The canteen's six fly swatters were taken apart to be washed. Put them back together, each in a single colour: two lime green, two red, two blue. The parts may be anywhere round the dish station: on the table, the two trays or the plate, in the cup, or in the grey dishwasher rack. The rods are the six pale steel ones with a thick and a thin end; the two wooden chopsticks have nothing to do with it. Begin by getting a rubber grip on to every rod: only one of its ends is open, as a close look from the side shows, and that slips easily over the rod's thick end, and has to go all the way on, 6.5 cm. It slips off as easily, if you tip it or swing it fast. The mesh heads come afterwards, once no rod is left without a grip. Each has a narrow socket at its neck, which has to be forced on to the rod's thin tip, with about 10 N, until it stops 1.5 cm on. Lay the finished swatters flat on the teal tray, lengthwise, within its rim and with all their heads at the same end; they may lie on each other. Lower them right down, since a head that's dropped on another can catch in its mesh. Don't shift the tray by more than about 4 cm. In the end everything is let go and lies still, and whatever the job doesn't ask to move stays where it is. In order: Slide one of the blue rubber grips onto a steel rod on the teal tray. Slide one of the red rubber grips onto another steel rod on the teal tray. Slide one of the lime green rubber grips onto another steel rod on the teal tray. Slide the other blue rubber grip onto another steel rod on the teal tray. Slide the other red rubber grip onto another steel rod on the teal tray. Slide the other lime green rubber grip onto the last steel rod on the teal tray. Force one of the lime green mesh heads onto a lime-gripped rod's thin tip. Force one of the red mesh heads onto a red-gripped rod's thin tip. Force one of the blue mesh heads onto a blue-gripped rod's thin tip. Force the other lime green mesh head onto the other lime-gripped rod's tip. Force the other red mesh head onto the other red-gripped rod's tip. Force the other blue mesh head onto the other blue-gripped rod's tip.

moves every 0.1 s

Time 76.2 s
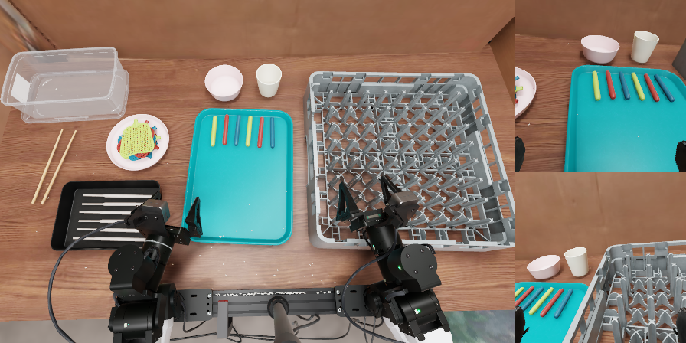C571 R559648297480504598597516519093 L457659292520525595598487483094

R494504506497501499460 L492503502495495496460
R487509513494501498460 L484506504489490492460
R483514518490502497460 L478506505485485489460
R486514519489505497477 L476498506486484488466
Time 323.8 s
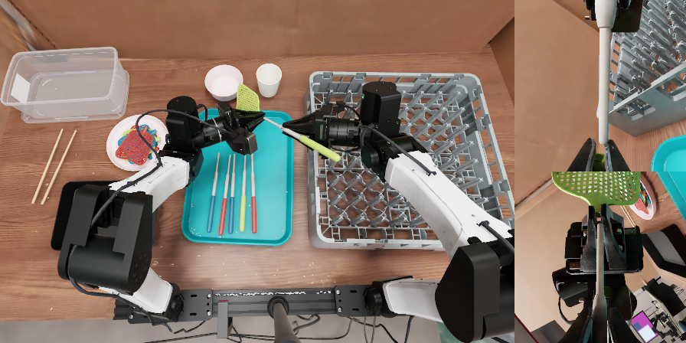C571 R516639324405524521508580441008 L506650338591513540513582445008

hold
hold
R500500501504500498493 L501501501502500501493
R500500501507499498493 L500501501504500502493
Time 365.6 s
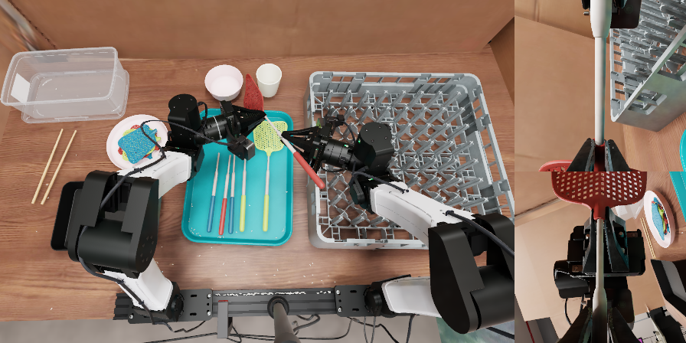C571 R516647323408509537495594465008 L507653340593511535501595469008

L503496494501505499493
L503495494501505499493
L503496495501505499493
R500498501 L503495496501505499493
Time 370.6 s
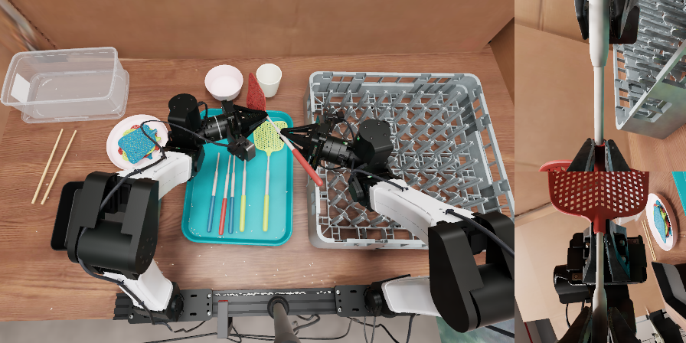C571 R515646324408509538495594466009 L508651339594509532501596471008

R500501497 L501503495
R500501498 L500502496
L500502497
L500502498
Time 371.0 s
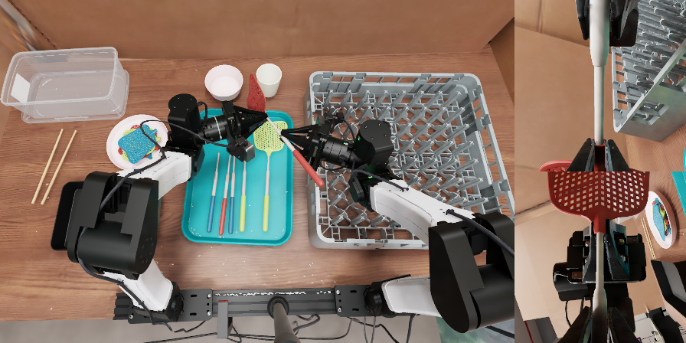C571 R516646324407509537495594466009 L508651338595509530501595470008

L500501498
hold
hold
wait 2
R496502507 L505498490
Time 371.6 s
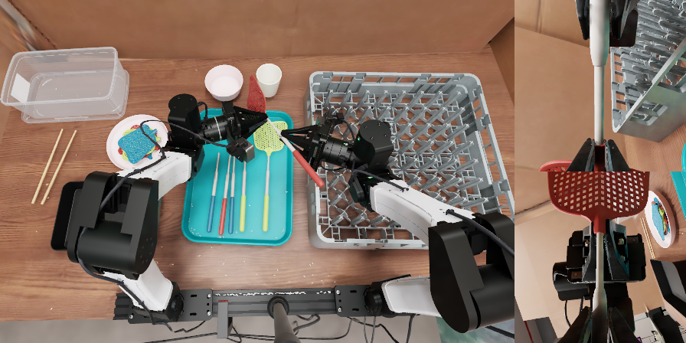C571 R516647323407509536495594465008 L508652338595509530501595469008

R492504515 L510495482
R489504522 L514491475
R487501531503503500493 L520483469502502499493
R487499536504505500493 L527476463503507498493
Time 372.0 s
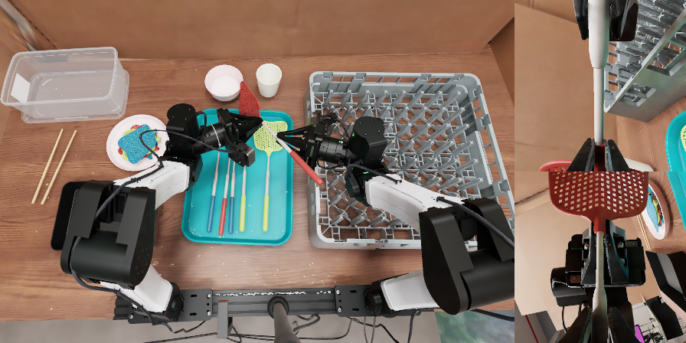C571 R513649324405509529497593463008 L504655338589514543501594466008

R488499539504507500493 L534473454503512496493
R492500537503510499493 L539474453503518495493
R495500534503512499493 L542475451503523494493
R497499533503514498493 L544474450504526494493
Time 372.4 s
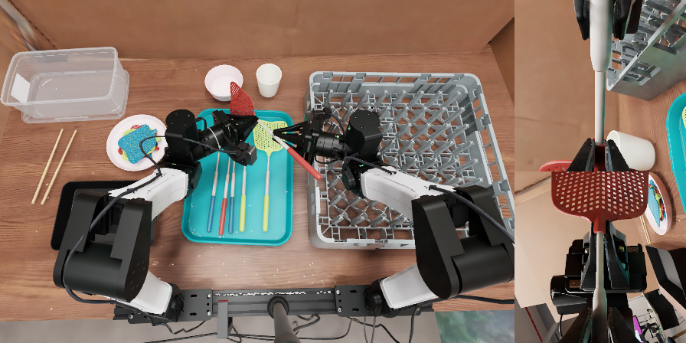C571 R511650325403508525498593463008 L502655339583516553503594466008

R497499532503514498493 L545474450504528494493
R501496524503514498493 L540477459504528493493
R504494518503514498493 L536479467504529493493
R506493513503514498493 L533481473504529493493
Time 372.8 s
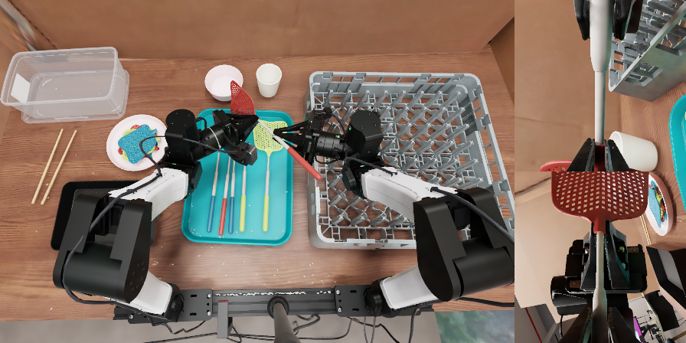C571 R512648325404508527498593464008 L503654339584515552503594467008

R508494509502513498493 L530485478503528494493
R506498510501511499493 L528489477502525495493
R505498508502508499493 L523490481502521496493
R504498506501507499493 L519491486502518496493
